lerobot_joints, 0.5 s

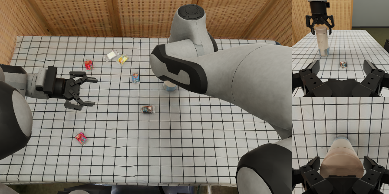R joints 8 18 9 -120 -4 137 61, 558 -79 139, 0 0 -100, -100 -7 0, 85. L joints -10 20 38 -136 -69 84 113, 422 220 178, 8 -96 -26, -100 -8 0, 85. Camera 157 5 861, 36 3 -93, 9 -100 0
{"right_j1.pos": 7.8, "right_j2.pos": 18.0, "right_j3.pos": 9.5, "right_j4.pos": -119.7, "right_j5.pos": -4.4, "right_j6.pos": 137.3, "right_j7.pos": 61.0, "right_grip.pos": 100, "left_j1.pos": -10.3, "left_j2.pos": 19.9, "left_j3.pos": 38.2, "left_j4.pos": -136.3, "left_j5.pos": -69.5, "left_j6.pos": 83.7, "left_j7.pos": 113.4, "left_grip.pos": 100}

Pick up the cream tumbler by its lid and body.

{"right_j1.pos": 7.9, "right_j2.pos": 18.3, "right_j3.pos": 9.3, "right_j4.pos": -119.2, "right_j5.pos": -4.3, "right_j6.pos": 136.7, "right_j7.pos": 60.8, "right_grip.pos": 53, "left_j1.pos": -10.3, "left_j2.pos": 19.9, "left_j3.pos": 38.2, "left_j4.pos": -136.3, "left_j5.pos": -69.5, "left_j6.pos": 83.7, "left_j7.pos": 113.4, "left_grip.pos": 100}
